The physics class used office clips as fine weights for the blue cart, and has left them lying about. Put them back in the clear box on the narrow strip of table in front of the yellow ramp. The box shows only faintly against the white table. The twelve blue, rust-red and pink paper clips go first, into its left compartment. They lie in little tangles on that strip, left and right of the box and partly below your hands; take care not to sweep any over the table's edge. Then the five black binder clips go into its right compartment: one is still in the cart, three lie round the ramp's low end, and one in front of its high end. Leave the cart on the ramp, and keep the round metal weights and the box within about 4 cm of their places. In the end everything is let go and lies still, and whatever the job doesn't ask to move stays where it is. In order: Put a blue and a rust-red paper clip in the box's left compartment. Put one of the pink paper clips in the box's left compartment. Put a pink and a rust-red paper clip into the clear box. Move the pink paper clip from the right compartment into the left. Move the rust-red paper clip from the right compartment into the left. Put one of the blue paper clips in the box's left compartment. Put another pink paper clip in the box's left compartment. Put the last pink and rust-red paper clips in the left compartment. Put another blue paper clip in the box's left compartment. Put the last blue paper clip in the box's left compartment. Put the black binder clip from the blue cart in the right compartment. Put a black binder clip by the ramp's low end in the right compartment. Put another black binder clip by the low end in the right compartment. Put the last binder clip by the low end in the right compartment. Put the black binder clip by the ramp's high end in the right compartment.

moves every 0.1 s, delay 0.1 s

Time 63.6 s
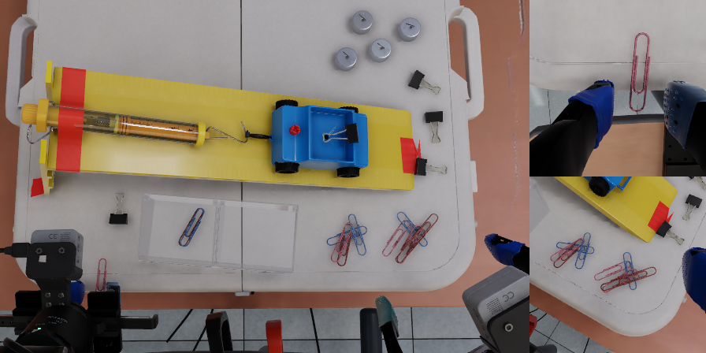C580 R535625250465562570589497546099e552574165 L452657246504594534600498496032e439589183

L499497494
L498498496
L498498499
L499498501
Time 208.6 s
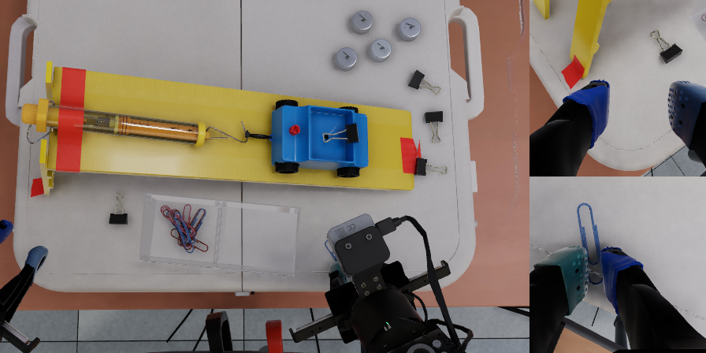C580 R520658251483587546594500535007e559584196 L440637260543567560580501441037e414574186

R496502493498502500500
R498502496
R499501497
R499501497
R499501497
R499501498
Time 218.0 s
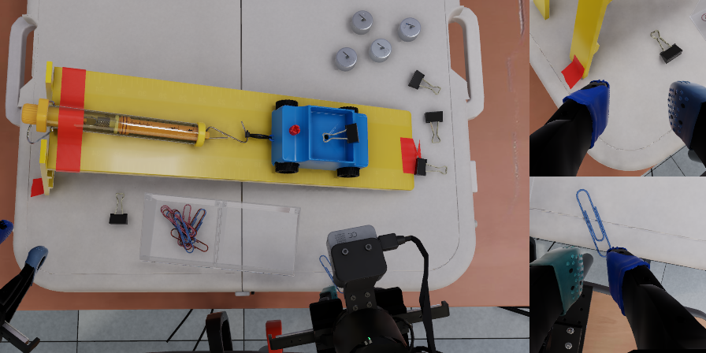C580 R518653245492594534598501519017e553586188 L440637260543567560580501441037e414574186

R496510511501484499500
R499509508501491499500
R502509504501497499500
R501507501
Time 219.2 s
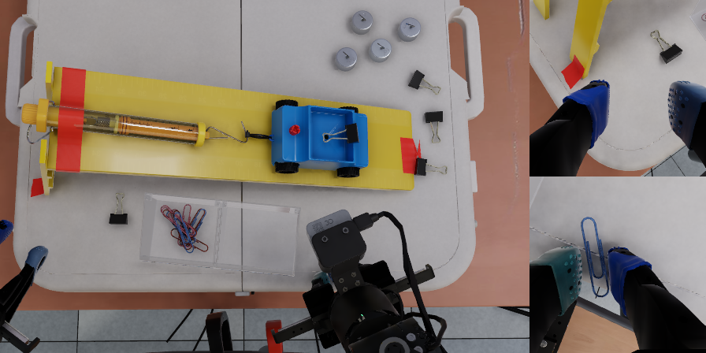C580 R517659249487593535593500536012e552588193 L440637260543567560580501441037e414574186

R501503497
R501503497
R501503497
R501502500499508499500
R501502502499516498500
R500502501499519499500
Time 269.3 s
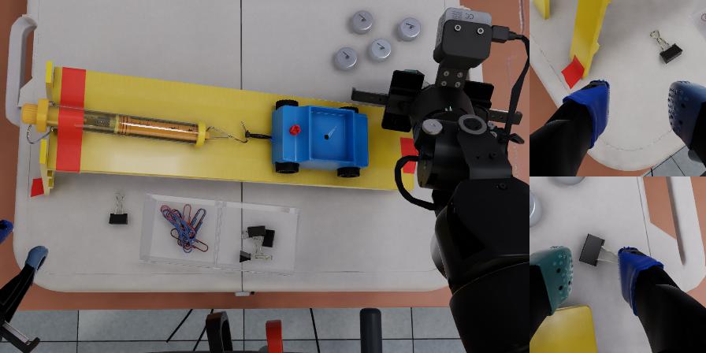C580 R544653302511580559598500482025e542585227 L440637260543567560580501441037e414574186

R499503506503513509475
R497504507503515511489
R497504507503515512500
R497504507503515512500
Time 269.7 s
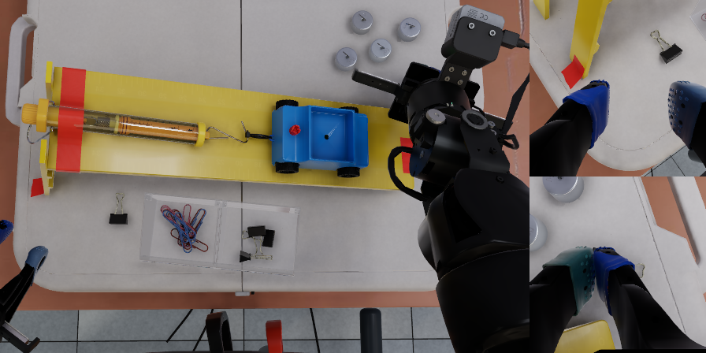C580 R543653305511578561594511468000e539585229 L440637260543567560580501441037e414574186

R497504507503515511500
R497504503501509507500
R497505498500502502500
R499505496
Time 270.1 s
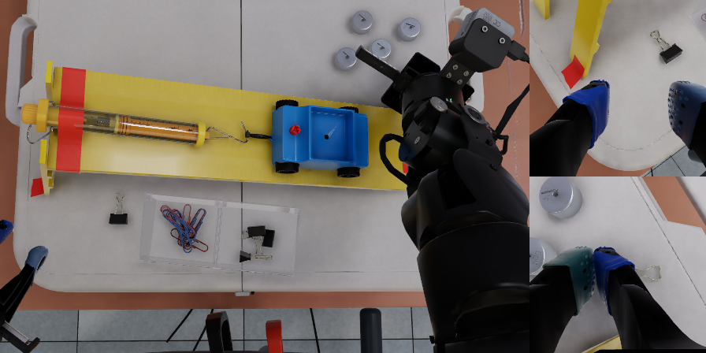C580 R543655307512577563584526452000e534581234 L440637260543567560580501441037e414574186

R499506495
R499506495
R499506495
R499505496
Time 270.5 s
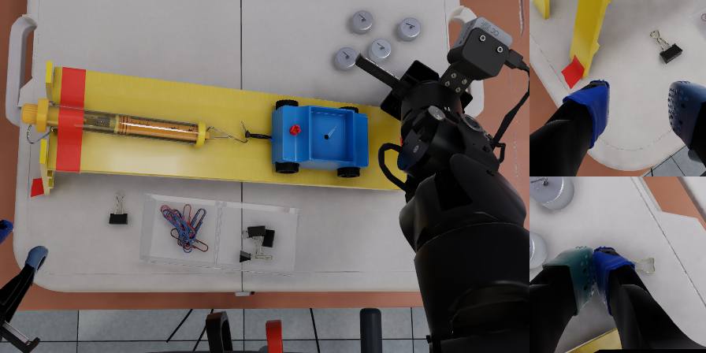C580 R543656306512577563584525453000e534581235 L440637260543567560580501441037e414574186

R499505496
R499504496
R499503497
R499503497
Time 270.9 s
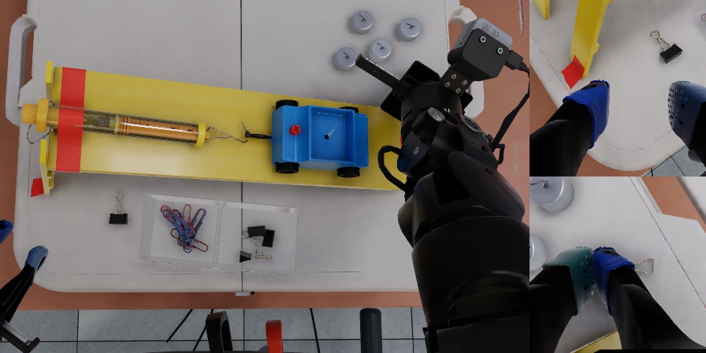C580 R543656306512576564584526453000e533580237 L440637260543567560580501441037e414574186

R499503497
R499502497
R499503497
R498502497
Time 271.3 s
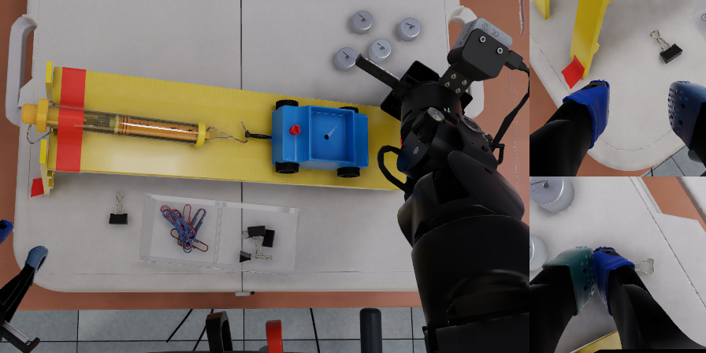C580 R543656306512576564584526453000e533580237 L440637260543567560580501441037e414574186

R499502498
R500502497
R501502498
R501502498
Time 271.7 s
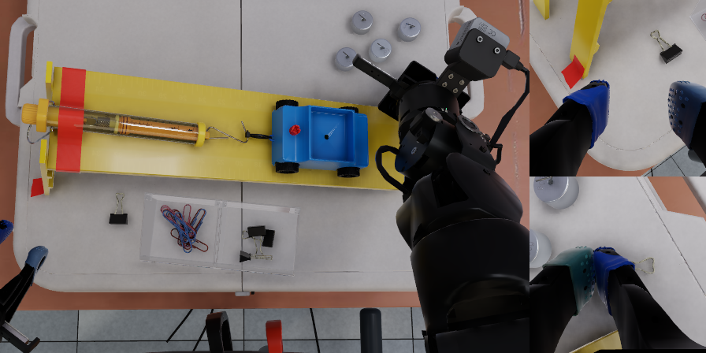C580 R542656306511576564584527453000e533580236 L440637260543567560580501441037e414574186

R501502498
R501501498
R501501498
R501501498
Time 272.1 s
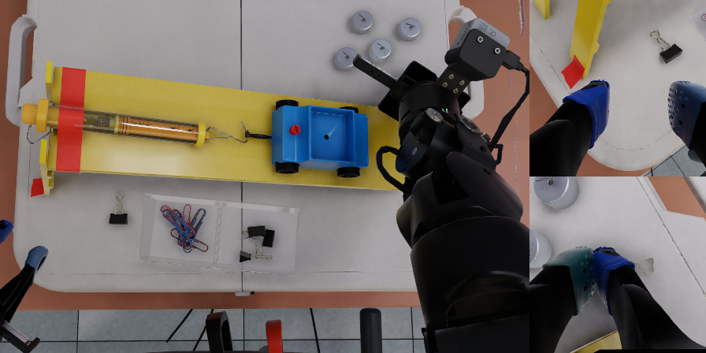C580 R542656306511576564584527453000e533580236 L440637260543567560580501441037e414574186

R500502498
R501501499
R501501499
R501501498
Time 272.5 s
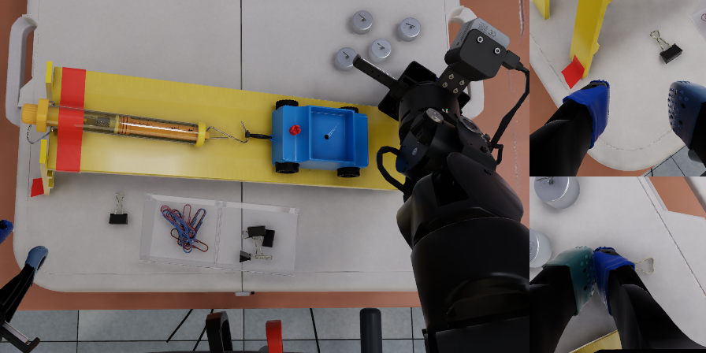C580 R542656306511576564584527454000e533580236 L440637260543567560580501441037e414574186

R501501498
R501501498
R500501499
R501501499e499498502
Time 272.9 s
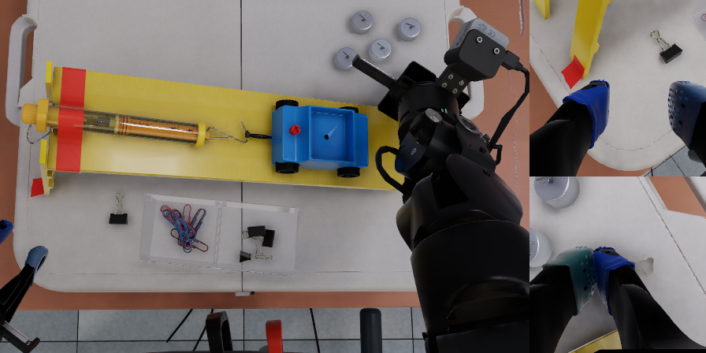C580 R542656306511576564584527454000e533581236 L440637260543567560580501441037e414574186

R502501499
R501502498
R501503497
R501503495
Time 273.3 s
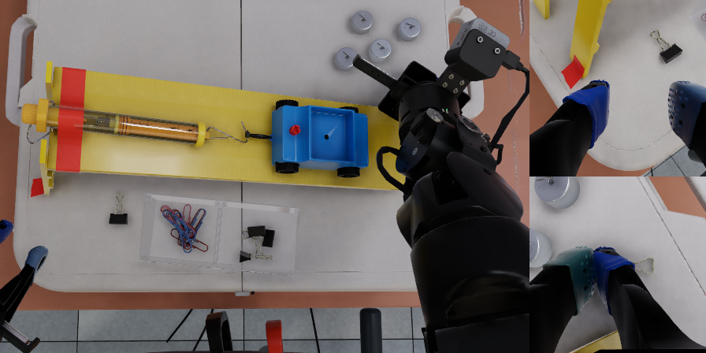C580 R542656306511576564584527454000e533580236 L440637260543567560580501441037e414574186

R501503492
R500503490e511517476
R501503489
R501502489
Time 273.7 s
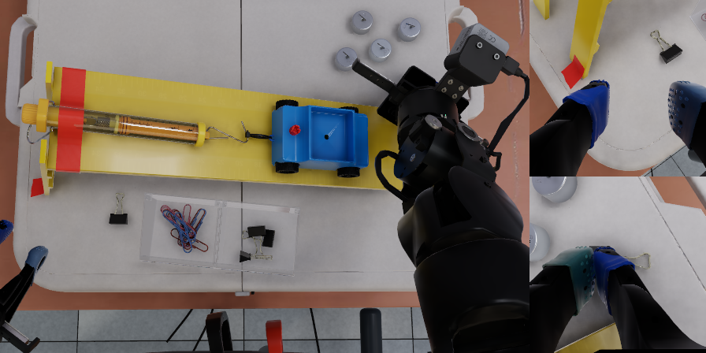C580 R542657305511576564584527453000e534583232 L440637260543567560580501441037e414574186

R500502490
R500501491
R500500492
R500500496
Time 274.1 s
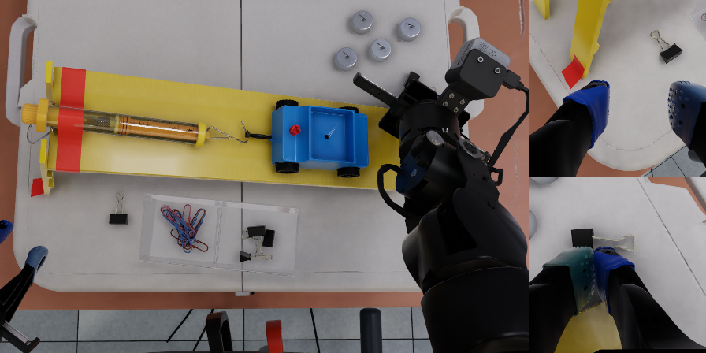C580 R542658301511577563584526453000e537587226 L440637260543567560580501441037e414574186

R501498500
R501490501
R501482501
R504484503498496496500
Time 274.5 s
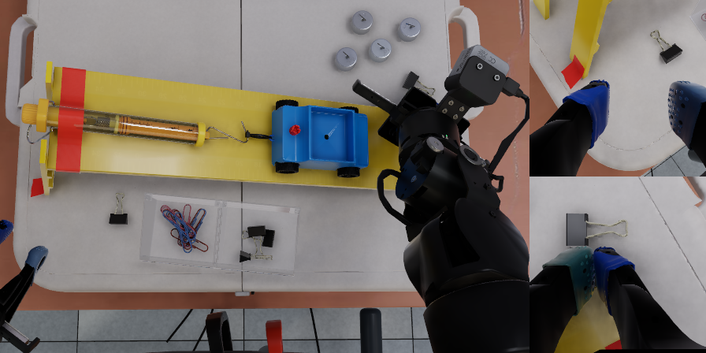C580 R542657299511579561584525452000e538587224 L440637260543567560580501441037e414574186

R505488506496492492500
R506491507494490490500
R506489510495490491500
R507490510495490490540
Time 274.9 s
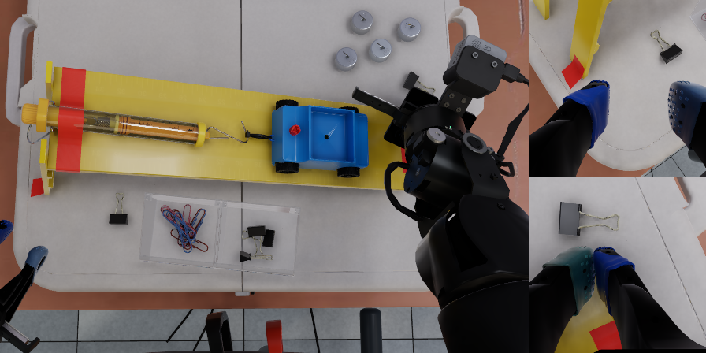C580 R543656297512584553591512460000e541587224 L440637260543567560580501441037e414574186

R508491509494490490540
R504491509498494494535
R502490510502498498515
R500492508503499500500
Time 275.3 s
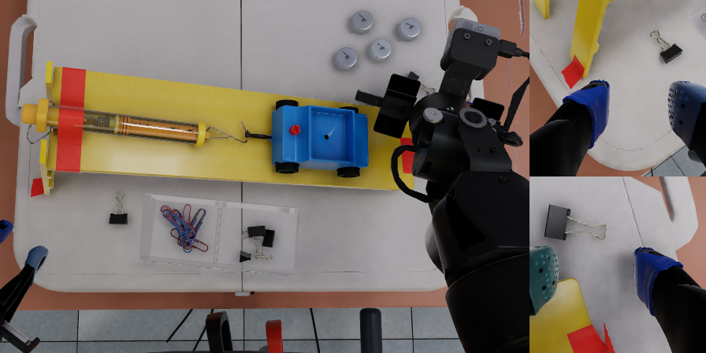C580 R545656297516587546595500468044e541585228 L440637260543567560580501441037e414574186

R500492508503500500500
R500492508503500499500
R499492508503499499500
R499494506503499500500
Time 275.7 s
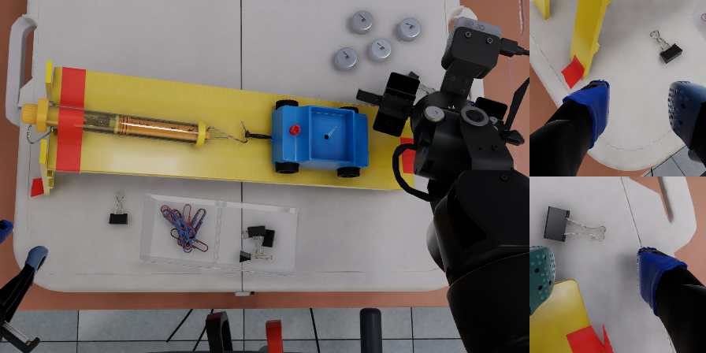C580 R546656297516587546595500468046e541584228 L440637260543567560580501441037e414574186

R499496504
R500498502
R500499501
hold
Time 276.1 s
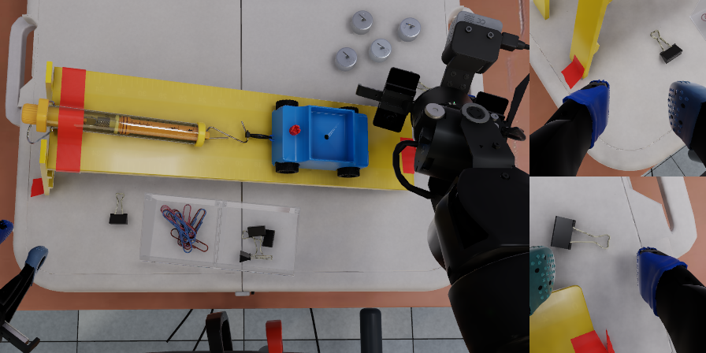C580 R545654299516587548595500469046e542584228 L440637260543567560580501441037e414574186

R501502502503494500477
R503505504506487499477
R506508502506484498465
R508509500505485498476
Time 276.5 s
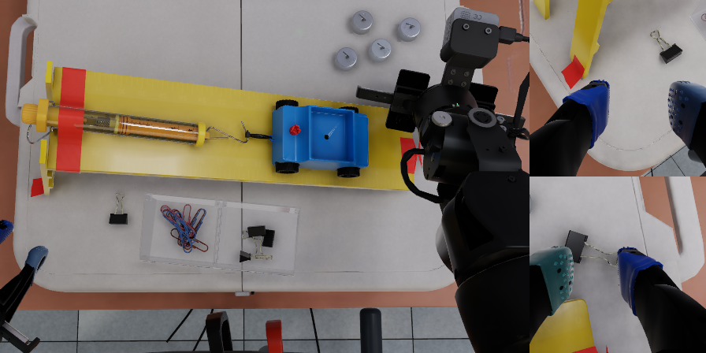C580 R545654301509582556598502481017e543584228 L440637260543567560580501441037e414574186

R506506499503492498491
R504505499
R501506500
R499507499
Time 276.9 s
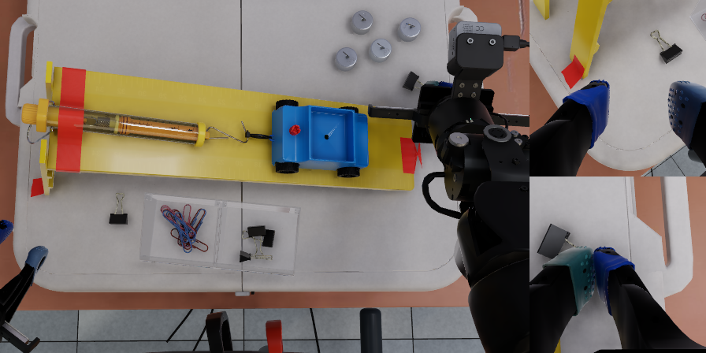C580 R548657301505580560600500491000e543584228 L440637260543567560580501441037e414574186

R497506500
R497506499
R498507497
R498506496
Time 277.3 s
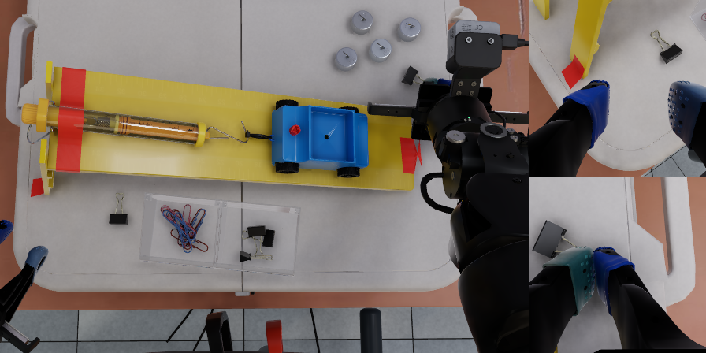C580 R548658302505579561600500491000e540582232 L440637260543567560580501441037e414574186

R498506495497500500500
R498506494497499500500
R498506494497499500500
R498506493497499500500
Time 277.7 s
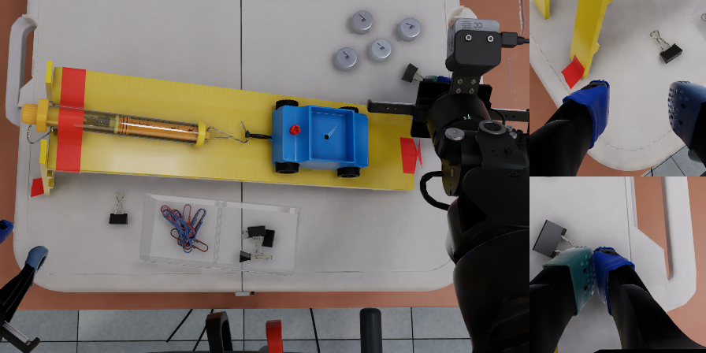C580 R548658303505578562600500491000e539581233 L440637260543567560580501441037e414574186

R498506493497500500500
R499506492497500500500
R498505494
R499505494
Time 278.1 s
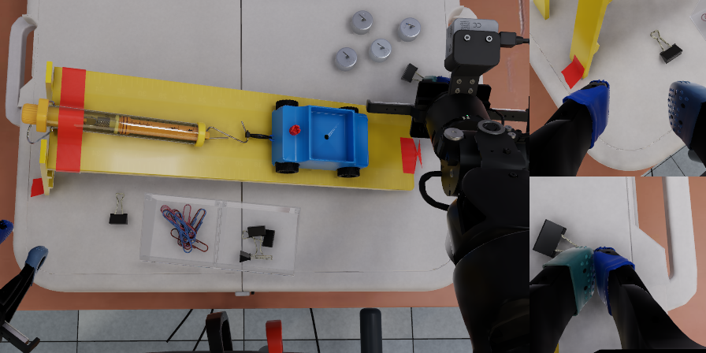C580 R547658303505578562600500491000e539581233 L440637260543567560580501441037e414574186

R499505494
R499505495
R500505493497500501500
R500505492496500500500
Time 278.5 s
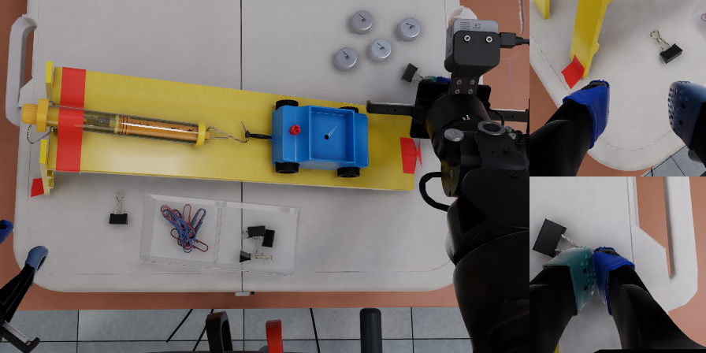C580 R547658303505578562600500491000e539581233 L440637260543567560580501441037e414574186

R502505490496499500500
R503505488495500500500
R504505487495500500500
R505505487495500500500
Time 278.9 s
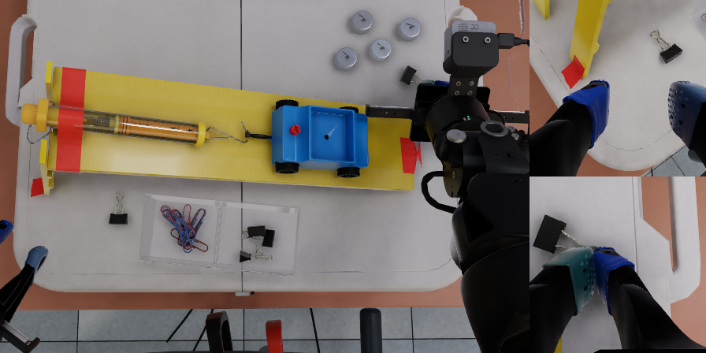C580 R547658301503581559600501493000e541582231 L440637260543567560580501441037e414574186

R506504488495500500500
R507503489495501500500
R508503490496501500500
R508503491497501499500
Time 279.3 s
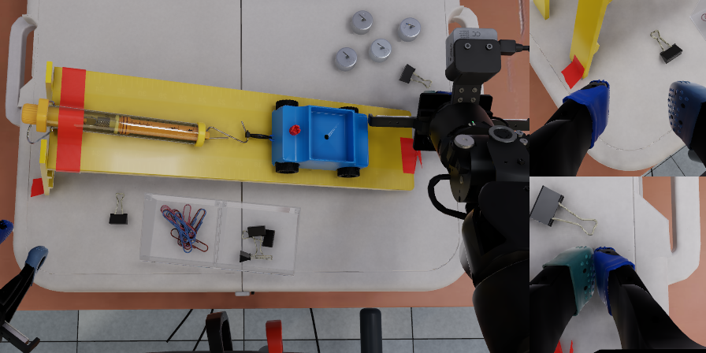C580 R547658298502583555600502495000e544583228 L440637260543567560580501441037e414574186

R507503492
R506503494
R505503495
R505503495
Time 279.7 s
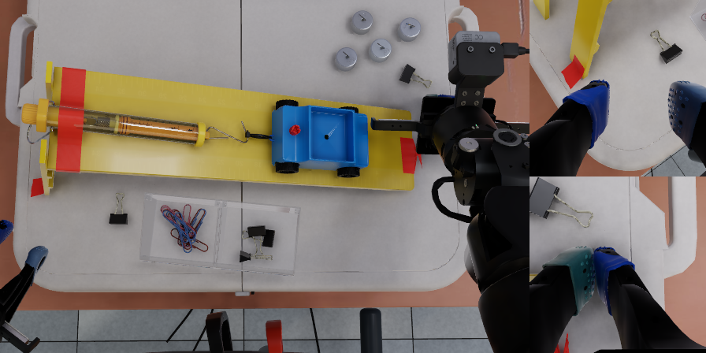C580 R548658297501584555600501495000e545584227 L440637260543567560580501441037e414574186

R505503495
R505503495
R505503496
R505503496
R505503496
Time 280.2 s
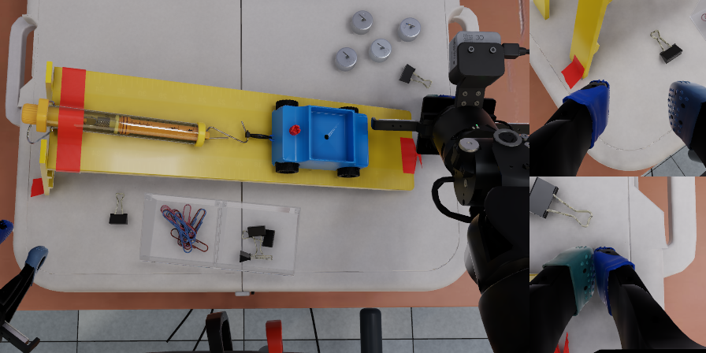C580 R548658297502584555600502495000e545584227 L440637260543567560580501441037e414574186

R503496499
R501489501
R497488507501504501540
R491488514505506503540
R491490515506504503534
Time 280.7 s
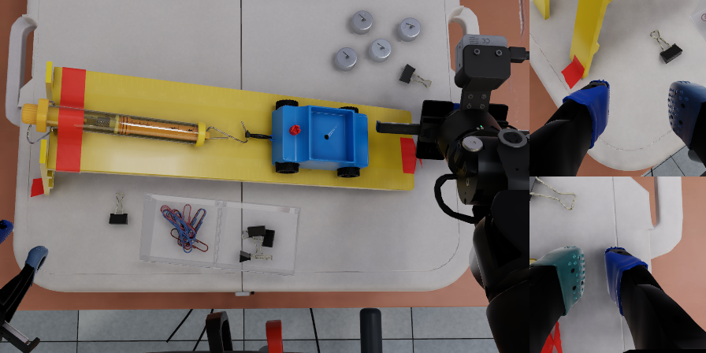C580 R549658295506587550599499490021e546584225 L440637260543567560580501441037e414574186

R489490516506503503515
R491489516506505503500
R491489516506505503500
R491489517506505503500
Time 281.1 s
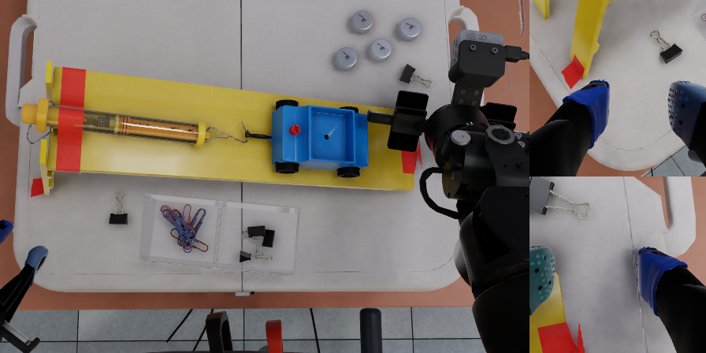C580 R547658296506586550599502484046e545584226 L440637260543567560580501441037e414574186

R490489517506505503500
R491489517506505503500
R493490515505504502500
R496490513505502501500
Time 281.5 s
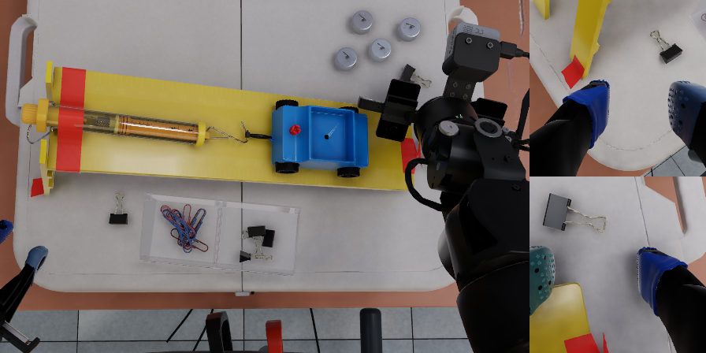C580 R545657298507585552597506476046e542585227 L440637260543567560580501441037e414574186

R497491512505500500500
R497491511504500500500
R497491510504500501500
R497491511504499501500
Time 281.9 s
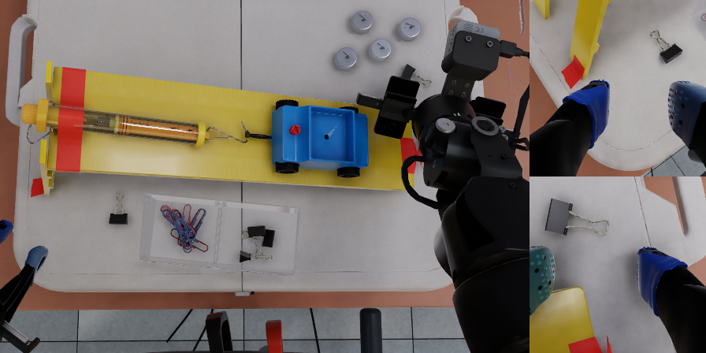C580 R545657299508585552597506475046e542585227 L440637260543567560580501441037e414574186

R498493508503499500500
R499495505
R499498502
hold
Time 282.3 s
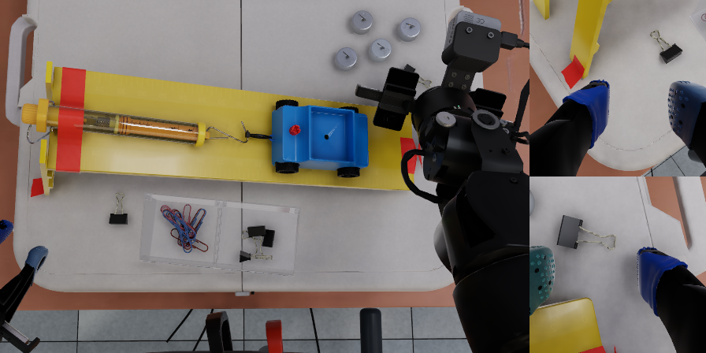C580 R544655301508583555597507475046e542584228 L440637260543567560580501441037e414574186

hold
hold
R510500500500503497518
R520501499501507493518
R515501499500505495509
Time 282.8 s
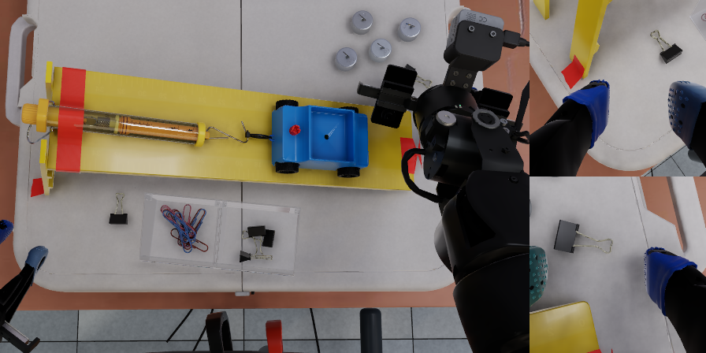C580 R546654301511582555596505473059e542584228 L440637260543567560580501441037e414574186

R512502498499504496519
R514501500500504495518
R514501499500505495509
R508501499500503497500
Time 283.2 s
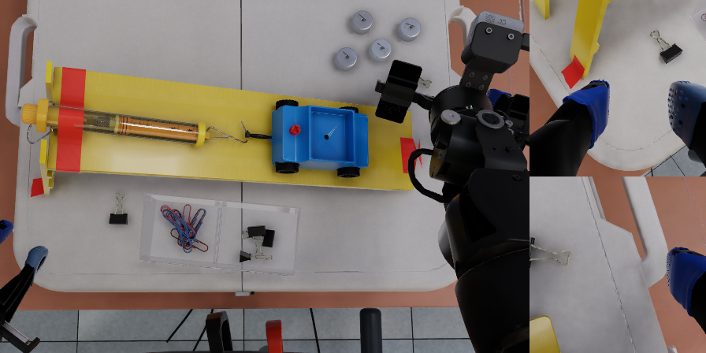C580 R552655301521581554594498467081e541584229 L440637260543567560580501441037e414574186

R506500499500502498518
R507501499500502498518
R509501499500503497510
R508501499500503497500
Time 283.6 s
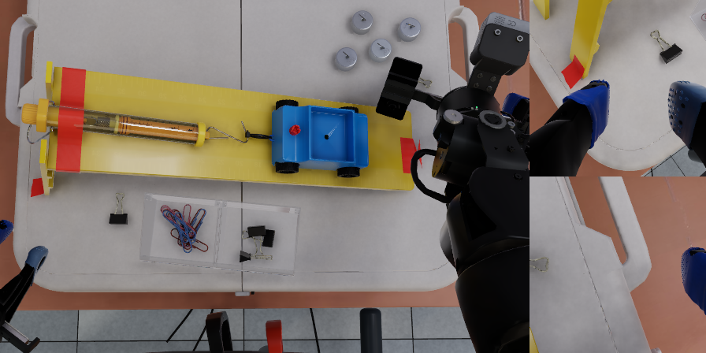C580 R555655301526580554593494464098e541583230 L440637260543567560580501441037e414574186

R507500500500503498500
R507501499500503498500
R505501499
hold
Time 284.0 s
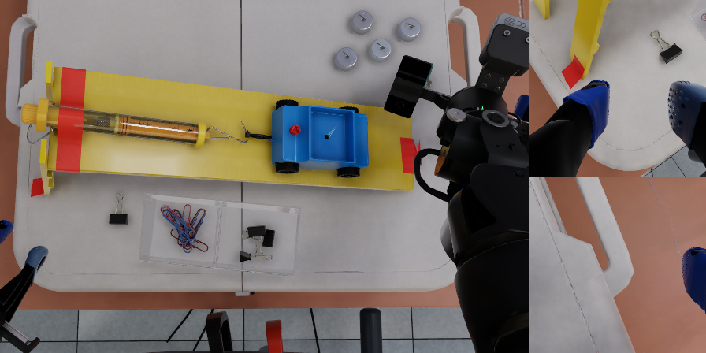C580 R558655301530579553592492461099e540583231 L440637260543567560580501441037e414574186

hold
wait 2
R500503499
R500506499
R499505499
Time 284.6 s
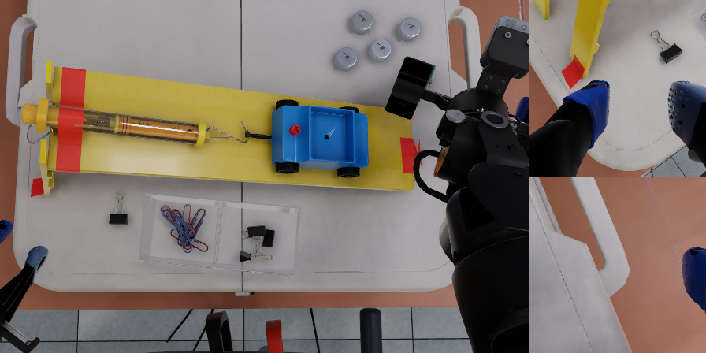C580 R559656300531579553591491460099e539582232 L440637260543567560580501441037e414574186

R499504499
R499506497
R499507494
R499506494
